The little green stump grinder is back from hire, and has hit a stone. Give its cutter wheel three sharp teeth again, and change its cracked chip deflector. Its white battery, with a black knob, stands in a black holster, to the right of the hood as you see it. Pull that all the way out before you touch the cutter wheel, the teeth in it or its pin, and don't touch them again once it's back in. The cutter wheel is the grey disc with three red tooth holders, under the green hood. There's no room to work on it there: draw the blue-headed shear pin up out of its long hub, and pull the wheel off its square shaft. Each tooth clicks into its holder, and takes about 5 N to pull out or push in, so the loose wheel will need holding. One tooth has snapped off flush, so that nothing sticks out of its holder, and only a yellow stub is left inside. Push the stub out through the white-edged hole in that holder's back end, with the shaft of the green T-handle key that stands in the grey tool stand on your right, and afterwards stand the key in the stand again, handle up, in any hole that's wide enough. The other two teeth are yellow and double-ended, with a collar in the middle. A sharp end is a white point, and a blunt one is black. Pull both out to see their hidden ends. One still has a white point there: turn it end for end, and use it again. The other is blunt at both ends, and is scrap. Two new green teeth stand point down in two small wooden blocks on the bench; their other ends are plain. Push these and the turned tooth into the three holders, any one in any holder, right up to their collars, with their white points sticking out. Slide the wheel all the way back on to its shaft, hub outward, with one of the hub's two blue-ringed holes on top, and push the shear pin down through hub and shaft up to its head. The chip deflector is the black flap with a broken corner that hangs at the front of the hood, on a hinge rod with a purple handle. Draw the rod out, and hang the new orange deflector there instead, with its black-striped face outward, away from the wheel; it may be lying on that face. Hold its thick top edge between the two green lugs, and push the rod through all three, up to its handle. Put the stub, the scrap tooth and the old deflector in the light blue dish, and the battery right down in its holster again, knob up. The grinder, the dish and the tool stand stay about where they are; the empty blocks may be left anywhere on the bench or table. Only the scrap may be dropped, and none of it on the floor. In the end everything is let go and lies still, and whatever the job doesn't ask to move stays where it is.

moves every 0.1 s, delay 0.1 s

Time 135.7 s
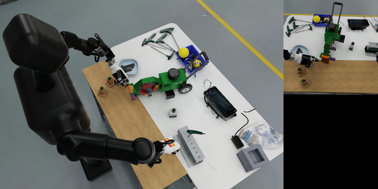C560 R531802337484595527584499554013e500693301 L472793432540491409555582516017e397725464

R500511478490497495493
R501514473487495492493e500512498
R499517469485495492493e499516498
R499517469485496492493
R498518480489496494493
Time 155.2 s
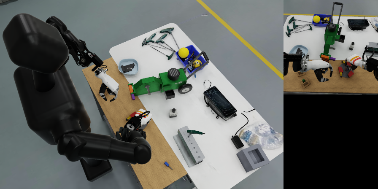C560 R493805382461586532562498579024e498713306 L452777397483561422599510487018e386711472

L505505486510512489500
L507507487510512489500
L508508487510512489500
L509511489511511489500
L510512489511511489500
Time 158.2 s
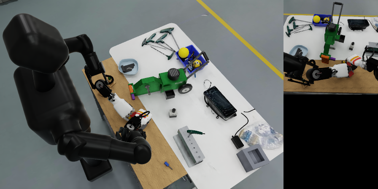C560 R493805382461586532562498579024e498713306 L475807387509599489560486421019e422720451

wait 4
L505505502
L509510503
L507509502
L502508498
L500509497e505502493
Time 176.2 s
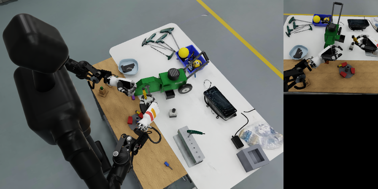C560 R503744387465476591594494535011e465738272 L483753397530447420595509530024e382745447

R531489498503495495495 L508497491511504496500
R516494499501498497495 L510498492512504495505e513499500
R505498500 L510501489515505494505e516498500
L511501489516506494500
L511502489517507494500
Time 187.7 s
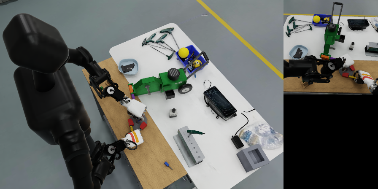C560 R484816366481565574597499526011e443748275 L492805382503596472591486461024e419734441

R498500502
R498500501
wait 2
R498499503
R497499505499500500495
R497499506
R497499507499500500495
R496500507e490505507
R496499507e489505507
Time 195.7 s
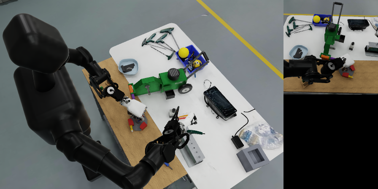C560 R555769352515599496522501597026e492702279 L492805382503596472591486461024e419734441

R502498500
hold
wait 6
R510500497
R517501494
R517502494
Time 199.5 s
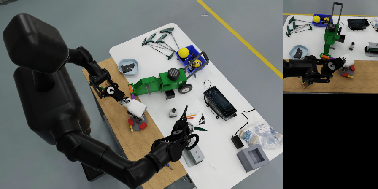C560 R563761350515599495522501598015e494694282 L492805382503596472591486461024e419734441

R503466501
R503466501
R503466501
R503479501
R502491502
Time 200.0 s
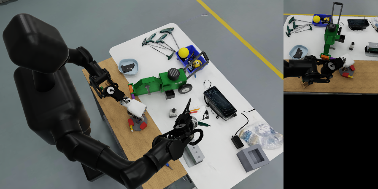C560 R564746350515599496522501598015e493688280 L492805382503596472591486461024e419734441

R501498501
R501498500
R501498501
R501498501
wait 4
R486501505504499504491 L498492500498499500490
R472503511508498507491 L496483500
R466506511508497508491 L496479501498499501490
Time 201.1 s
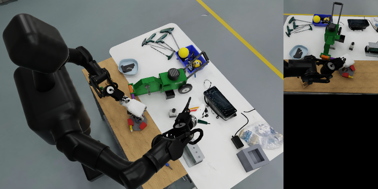C560 R559745353511599502521496598014e492688279 L491802382503596471591485462024e418734443

R477505507505498505491 L498485502
R478504507506498505491 L494485502495497502490
R471504511508498507491 L487482501491495504490
R466506511509497508491 L483480502490494504490
R476504507506498505491 L488488503494496503490
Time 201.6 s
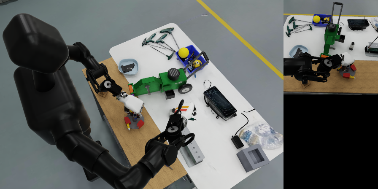C560 R546747358500599515518486597014e490688274 L487794382500592462594486468024e415732448

R477505507505498505491 L489489503494496503490e484506506
R470504511508498507491 L487486503492494505490e481508506
R465506512509497508491 L483486502490493506490
R477505507506498506491 L488491502494496504490
R477505507506498506491 L490492503495495503490
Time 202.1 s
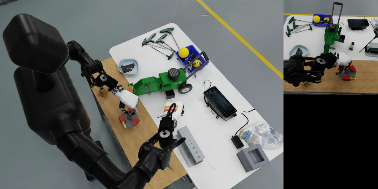C560 R532748363488595527517475595014e487690271 L481787383498586449597490479024e407734452

R470504511508498507491 L489489503492493504490
R464506512509498508491 L488488503491493505490
R476505507506498505491 L492493503495495504490e485509499
R476506507505498506491 L492494504495495504490e484510497
R470506511507498508491 L489493501492493505490
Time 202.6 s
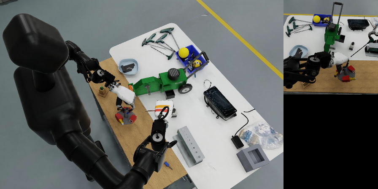C560 R519750368477589539517464592014e486692269 L477782384498580440599495490024e401736453

R464507513508497508491 L489492503492492505490
R475506508506498506491 L493495503495495503490
R483512507502499503491 L492494504493492505490
R486517509 L490491507489488508490e480511494
R486514508 L489492509489486509490e465528472
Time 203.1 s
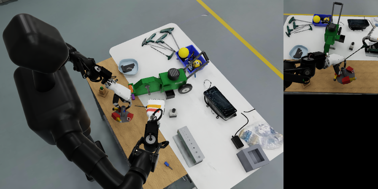C560 R507754374469583546518458589014e487695269 L472777387502569428600505507024e392742446

R491509505 L487497507489486510490
R495505502 L482505496486485513490e470543381
R497502500 L484504491481485509490e479517423
R498501500 L493500491487492503490
R498501500 L497499496496498501490
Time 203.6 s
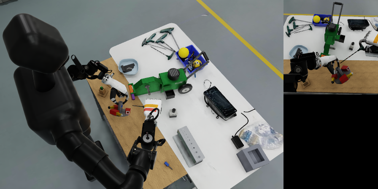C560 R506756375469583546518458589014e487697271 L469777392510558419595519526024e380756417

R498501499 L500498499
R498501499
hold
hold
hold
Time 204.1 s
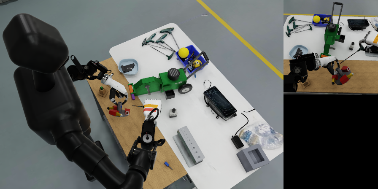C560 R505756375468583546518458589014e487697270 L468776392511557418594520527024e377756417

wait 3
L494505512494495501490
L488509525487490503490
R502494494500494496491 L484517530486488505490e471495519
R504488487499488491491 L485518525486488505490e471493522
R506485492498487487491 L488521525488488506490
R502484500498487486491 L492521520487487505490
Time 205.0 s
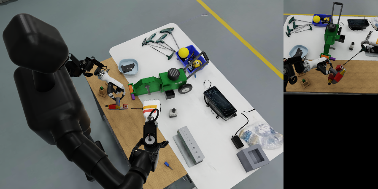C560 R505754372470586541504458591014e487695270 L464780402525537411588531537024e369754421

R493484514497487487491 L497521509486486505490e485496502
R488485524497487487491 L499522503487486505490e487496503
R481486531498488489491 L500521501491488505490
R483489528499491492491 L501516499493491504490
R485491524500493494491 L502511495494493503490e496498504
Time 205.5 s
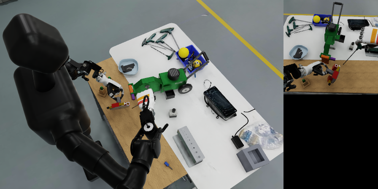C560 R500748380481593530476466591014e490693275 L464789406544521413575546548024e364753421

R489493520500495495491 L502509496495494502490e495497511
R492495514499496496491 L499509501498497502490
R495501509 L499505502
R496505506
R496508504 Le497496517
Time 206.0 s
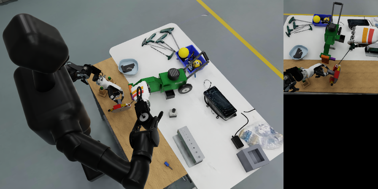C560 R495748388486595528467469589014e494694281 L465792405549516415570551550024e363753422

R496507502 Le497495521
R497506502 L498502505
R498505502
R498505502
R499505502 Le498495515
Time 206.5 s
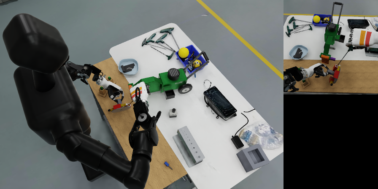C560 R494751389485595528467469589014e494696282 L465792405549517415570550550024e362752426

R499504502 Le499495517
R500502501 L500501504
hold
hold
hold
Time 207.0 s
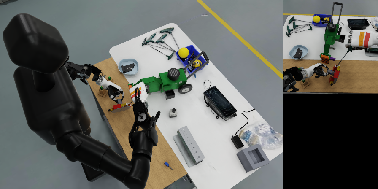C560 R493752389485595528467469589014e495697282 L465793405549517414570550550024e362751429

hold
hold
hold
hold
hold
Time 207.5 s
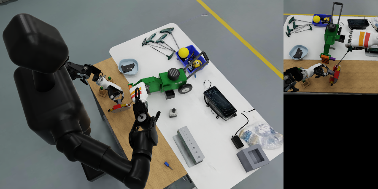C560 R493752389485595528467469589014e495697282 L465793405549517415570551550024e362751430

R501502499
R501504499501501501492
R500507500
R499508500
R498505501
R498505501
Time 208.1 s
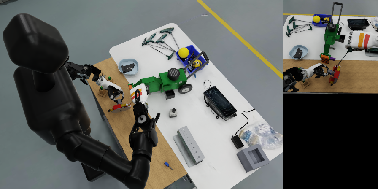C560 R493754389485594529468468589014e495698282 L465793405549516415570551550024e362751430

R498506501
R498505501
R499502501
hold
hold
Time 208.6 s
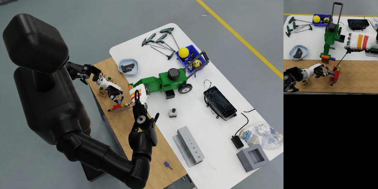C560 R493756389485594529468467589014e495699283 L465793405549517415570551550024e362751430

hold
R497508502
R495515503
R496513502
R497510502499499501492
R497509503
R497509503
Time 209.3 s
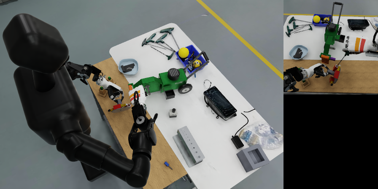C560 R491761391484595528468468589014e495702285 L465793405549516415570550550024e362751430

R497507502
R499504501
R499504501
R498505502
R498506502
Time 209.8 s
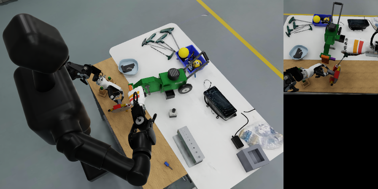C560 R490764391484595528468468589014e496704287 L465793405549516415570550550024e362751430

R498505502e502498505
R499503501e502496504
hold
hold
hold
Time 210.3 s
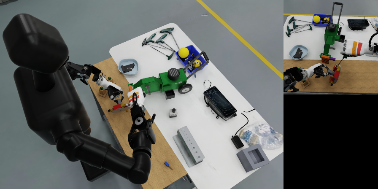C560 R490766392484595528468468589014e496703288 L465793405549517415570551550024e362751430

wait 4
R504489498
R507478495
R509472494
R509472494
R510473493
R511473493
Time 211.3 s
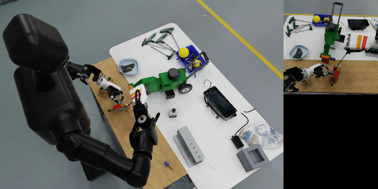C560 R493756389483595528468468589014e495697284 L465793405549516415570551550024e362751430

R519481486498506499492
R526488480497511498492
R523493480497510498492
R523495480497510499492
R526496478497512499492
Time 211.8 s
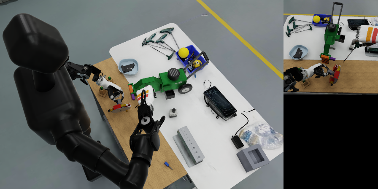C560 R503749382488596526479472594014e492691277 L465793405549516415570551550024e362751430

R526497478497512498492
R525497478496512498492
R527497477496512499492
R526496479497511498492
R528496478496512498492
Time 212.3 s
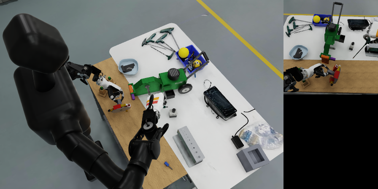C560 R517748369496598521501479598014e487687271 L465793405549516415570551550024e362751430

R528496477496513499492
R527496478497512498492
R527497478496512498492
R528497477496513498492
R527496478497512498492e496502495
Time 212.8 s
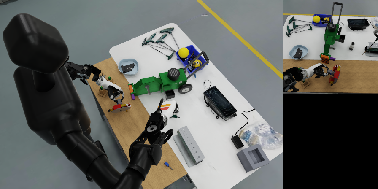C560 R529747359501599515520485597014e485685268 L465793405549516415570551550024e362751430

R527497478497512499492e497503496
R528499475496513499492
R526498477496512499492
R526497478496512499492
R528496478496513498492
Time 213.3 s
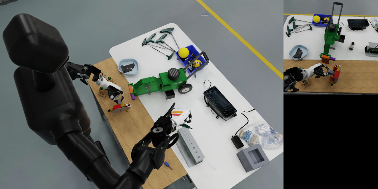C560 R543746348506600508540491591014e484685267 L465793405549516415570551550024e362751430

R526497479497512498492
R525497480497511499492
R527497478496512499492
R526496479497512498492
R526497479497512498492
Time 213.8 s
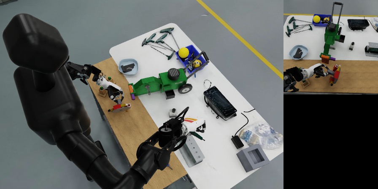C560 R556744336509600499559495581014e485686269 L465793405549516415570551550024e362751430

R526498479496512499492
R524498481497511499492
R514498489498506499492
R511500490498505500492
R512500489498506500492
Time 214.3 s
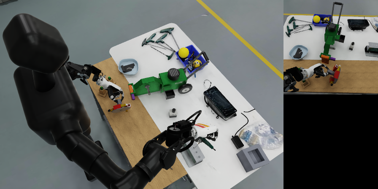C560 R567743328511599493572497570014e488686272 L465793405549516415570551550024e362751430

R512501489498506499492
R510501492498505499492
R508501493498504500492
R507500494499503500492
R506500494499502500492
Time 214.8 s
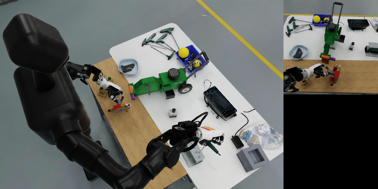C560 R572743324511599490577498563014e490687274 L465793405549516415570551550024e362751430

R504501495
R502503497
R501506499
R500506499e501507500
R499504498e500506500
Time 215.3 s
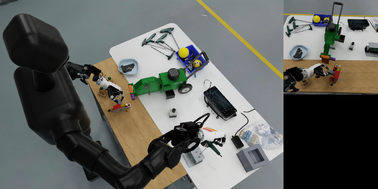C560 R574744323511599489578498563014e490688275 L465793405549516415570551550024e362751430

R499502499
hold
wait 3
R500507499500499499492
R500513499499497499492
R499516499
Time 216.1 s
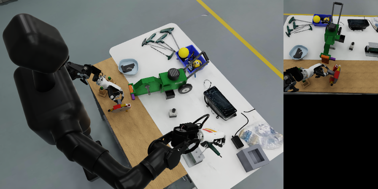C560 R574747322512599489577498564014e490690275 L465793405549516415570551550024e362751430

R499515499
R500513499
R500510499
R500509499
R500508499
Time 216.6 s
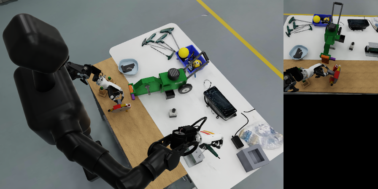C560 R574753322512599489576498565014e490692275 L465793405549516415570551550024e362751430

R500506499
R501506500
R501507499
R500506499
R500503499
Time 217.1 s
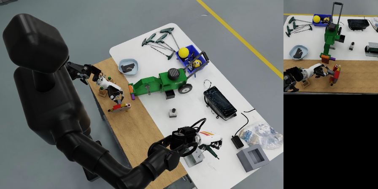C560 R574755322512599488576499565014e491693275 L465793405549516415570551550024e362751430

hold
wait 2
R500510499
R500520500
R499527500
R499526500
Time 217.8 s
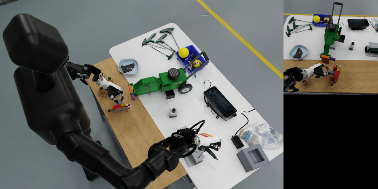C560 R574761322512599488576498564014e491695276 L465793405549516415570551550024e362751430

R499525500
R499522500
R499517500499500500492
R499513499
R500511500
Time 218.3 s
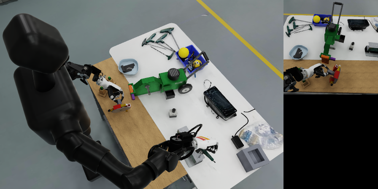C560 R574771322512599488576499564014e492700278 L465793405549516415570551550024e362751430

R500510500
R500508500
R499507500
R500506500
R500506500
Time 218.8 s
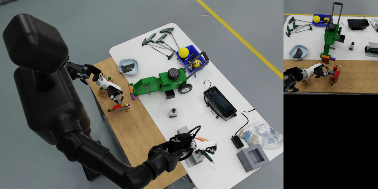C560 R574775322512598488576499564014e492702279 L465793405549516415570551550024e362751430

R500506500
R499505499
R498504499
R497504499
R497504499
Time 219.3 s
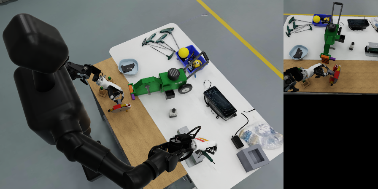C560 R574776323513598488576498564014e493702280 L465793405549516415570551550024e362751430

R497504499
R497504499
R497504499
R497504499
R497504499
R497504499
R497504499
R497504499
R497504499
R499503500
R500503502501500500492
R500503502501500500522
R498503501500500501522
R498503501500499501513
R500499501500500500505
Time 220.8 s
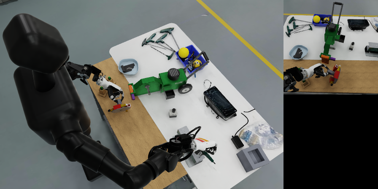C560 R574777323513598488576498564023e493703280 L465793405549516415570551550024e362751430

hold
hold
hold
R499487503 L499495498504506497490
R497475504 L497491496509512494490
